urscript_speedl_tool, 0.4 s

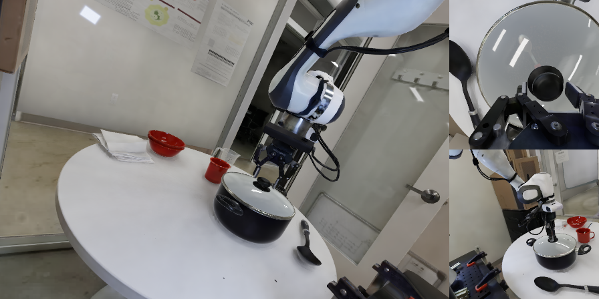R 229 214 671, -1 100 -1, -91 0 42, 62. Camera 369, 11 24 96, 92 -40 0

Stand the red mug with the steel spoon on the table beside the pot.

speedl(in_tool([-0.015, 0.016, -0.062, 0.00, -0.01, 0.00]), a=5)
rq_move(74)
